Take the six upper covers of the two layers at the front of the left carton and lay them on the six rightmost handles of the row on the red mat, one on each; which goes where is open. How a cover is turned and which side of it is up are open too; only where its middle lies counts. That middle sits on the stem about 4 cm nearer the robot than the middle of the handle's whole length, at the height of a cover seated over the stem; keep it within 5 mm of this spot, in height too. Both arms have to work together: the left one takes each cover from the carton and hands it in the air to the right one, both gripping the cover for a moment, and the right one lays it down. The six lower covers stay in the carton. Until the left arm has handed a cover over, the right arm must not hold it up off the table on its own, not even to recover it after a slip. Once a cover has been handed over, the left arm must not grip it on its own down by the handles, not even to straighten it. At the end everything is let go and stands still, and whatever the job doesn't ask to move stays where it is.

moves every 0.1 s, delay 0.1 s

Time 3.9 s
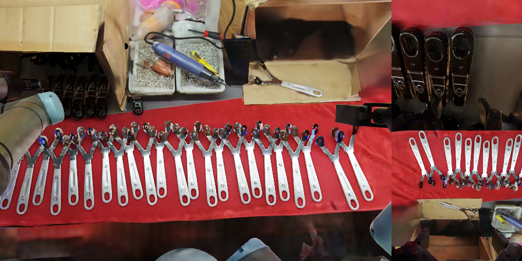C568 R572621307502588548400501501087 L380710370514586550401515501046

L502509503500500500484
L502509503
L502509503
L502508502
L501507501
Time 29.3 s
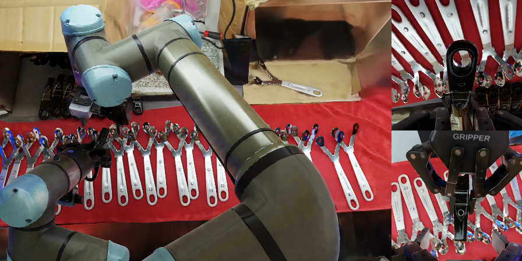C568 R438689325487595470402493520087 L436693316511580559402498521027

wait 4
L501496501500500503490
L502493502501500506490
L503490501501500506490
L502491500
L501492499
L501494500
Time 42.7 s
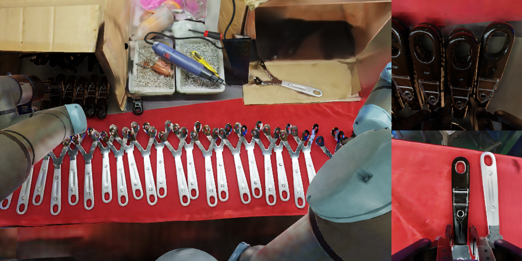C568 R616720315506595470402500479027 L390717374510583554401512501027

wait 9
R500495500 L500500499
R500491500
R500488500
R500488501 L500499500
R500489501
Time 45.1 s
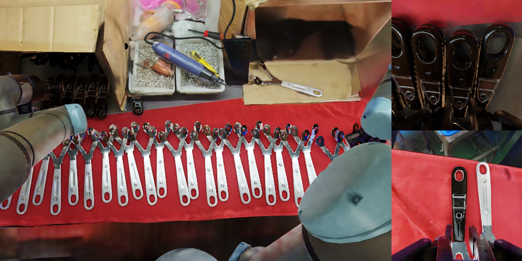C568 R616712314506595469402499479027 L390716374510584554401512500026

R500495501501500499507
R500495501500500500507
R500496501
R500496501
R500497501
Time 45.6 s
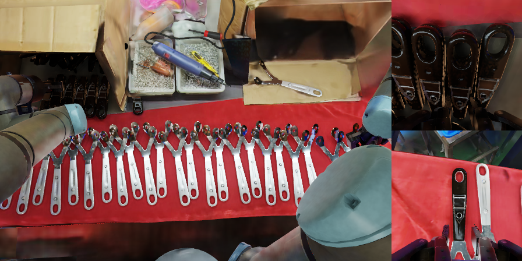C568 R616710315506595469402500479034 L390716374510584554401512500026

R500496501
R500496501
R500496501
R500496501
R500495501
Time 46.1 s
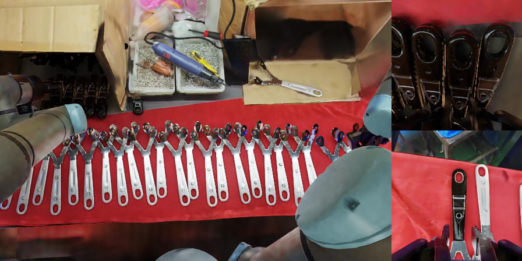C568 R616710315506595469402499479034 L390716374510584554401512500026

R500495501
R500496501
R500498501
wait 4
L500494500
L500489500
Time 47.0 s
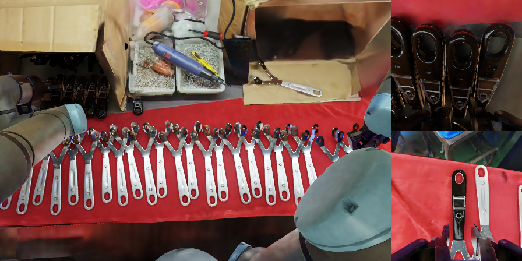C568 R616709315506595469402499479034 L390716374510583554401512500026

L500485499
L500485498
L499485496
L499486494
L499488491
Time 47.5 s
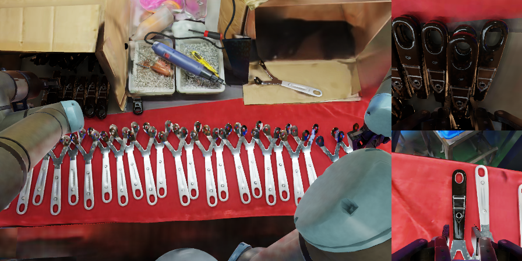C568 R616708315506595469402500479034 L390710373510583554401512500026

L500488490
L499493493
L499497497
hold
hold
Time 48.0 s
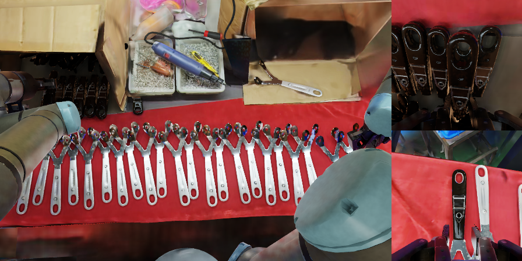C568 R616708315506595470402500479034 L390706370510583554401512500026

hold
L507497496
L527487484500503500490
L554474465500505500490
L574466445500508500490
L583467427500509500490
L579475415500510501490
L569486411500509501490
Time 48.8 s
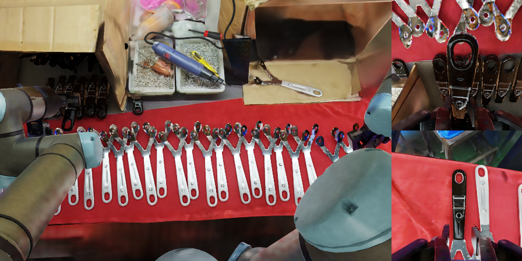C568 R616708315506595470402500479034 L421693345516584552401512512026

L553496417500508501490
L537503432500507500490
L520505456500505500490
L508504480
L502502494
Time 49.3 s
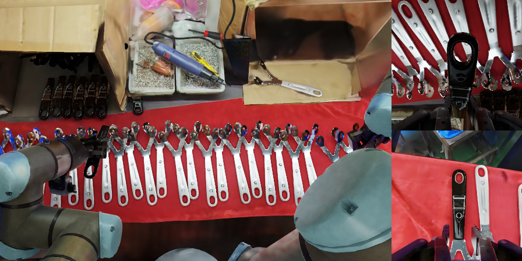C568 R616708315506595470402500479034 L436693319521584551403511521026

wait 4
R498499502
R491499510501501499500
R480498520502502499500
R467497531503503499500
R454496539503504500500
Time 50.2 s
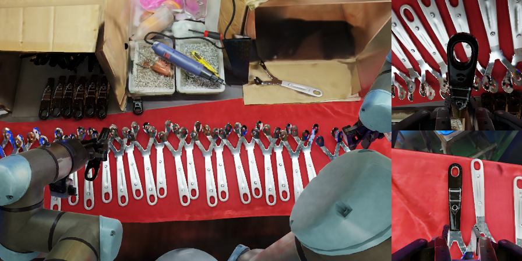C568 R611708320507596471402501481034 L437693318521584551403511521026

R441495546503505500500
R429494549503506501500
R416492550503506501500
R404491547503507501500
R392490542502507501500
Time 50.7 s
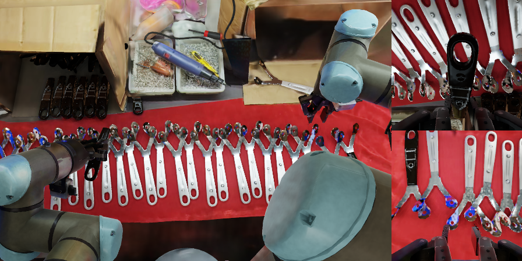C568 R576704343504597477401501490034 L437693318521584551403511521026

R383489535502508501500
R375488526501508502500
R370488515500509502500
R367487504499508502500
R367487492498508502500
